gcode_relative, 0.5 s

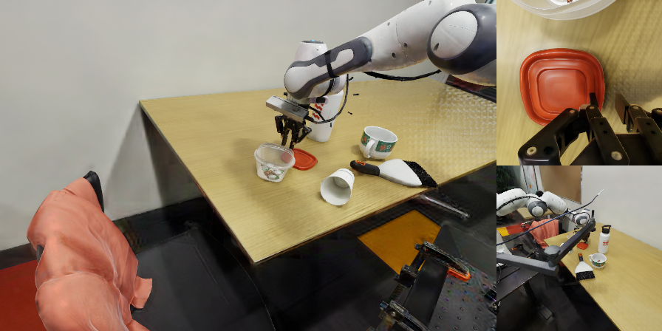R 696 -319 33, 0 -1 -100, 100 1 0, 28. Camera 254 521 541, 48 -68 -55, -75 -64 14

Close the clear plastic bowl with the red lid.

G91 G1 X-1.0 Y2.9 Z-15.0 A0.4 B0.3 C0.8 S27.9
